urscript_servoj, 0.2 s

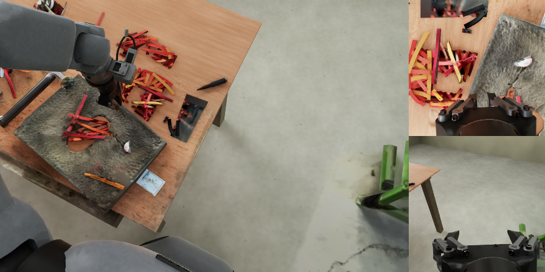R joints -131 49 110 123 51 -35 -54, 304 -446 245, 75 30 -58, 39 -92 3, 90. L joints 102 56 -26 -104 -65 12 31, 401 369 68, 0 1 -100, -98 -17 -1, 17. Camera 129 -37 962, 31 16 -94, 44 -90 0
servoj([-2.2939, 0.8543, 1.9122, 2.1384, 0.8885, -0.6104, -0.9389]) # right
rq_move(0) # right
servoj([1.7849, 0.9784, -0.4571, -1.8238, -1.1262, 0.2036, 0.5381]) # left
rq_move(207) # left

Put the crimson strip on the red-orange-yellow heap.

servoj([1.6482, 0.8782, -0.2889, -1.9427, -1.0884, 0.2140, 0.4837]) # left
rq_move(205) # left
